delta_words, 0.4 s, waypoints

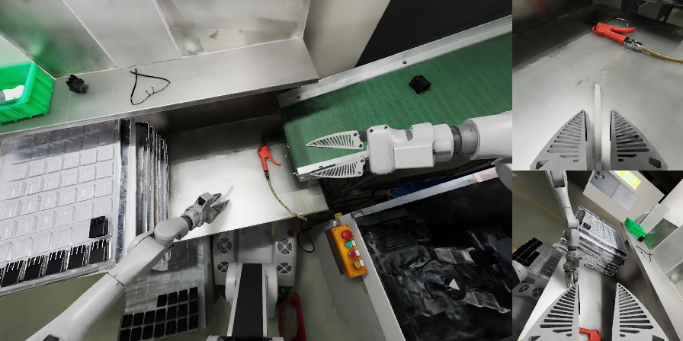R 138 421 199, -87 48 10, -20 -53 82, 62. L -170 871 205, 37 76 53, 82 0 -58, 43. Camera 890, -1 93 37, 100 2 0

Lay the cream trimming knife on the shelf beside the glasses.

R right 0 tipaway 0 open 2 L down 1 tipaway 0 close 1
